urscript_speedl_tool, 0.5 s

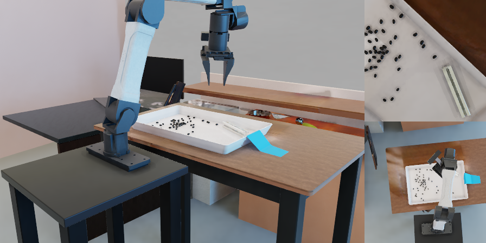R 105 171 1039, -4 98 18, 100 3 2, 44. Camera 336, 0 28 96, 100 0 0

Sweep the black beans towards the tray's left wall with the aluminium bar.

speedl(in_tool([-0.014, 0.056, 0.082, 0.05, -0.20, -0.41]), a=5)
rq_move(104)
